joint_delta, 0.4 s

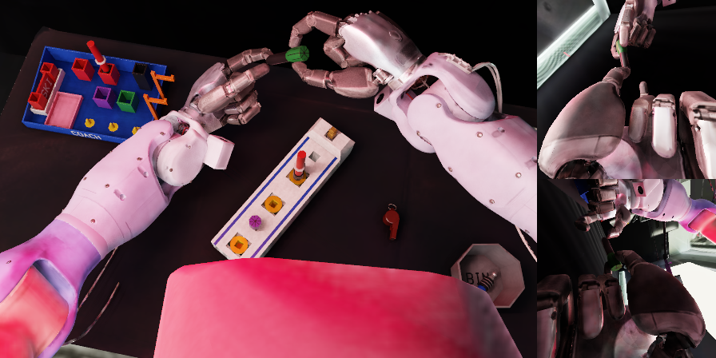R joints 77 -30 6 68 -77 -16 25, 550 45 258, 6 88 -47, -87 -18 -45, 16, tips -48 -77 196, -46 -102 197, -28 -75 101, -8 -76 93, 11 -84 84. L joints 47 -28 35 59 -18 16 19, 569 88 198, 18 -84 51, 82 -16 -55, 32, tips -49 74 196, -47 115 195, -28 79 96, -7 80 91, 13 87 82. Camera 172 37 790, 34 4 -94, 13 -99 0

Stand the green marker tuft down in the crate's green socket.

R500500500500500500500484t500500500 L401626586454609623617503t500500500i500500500
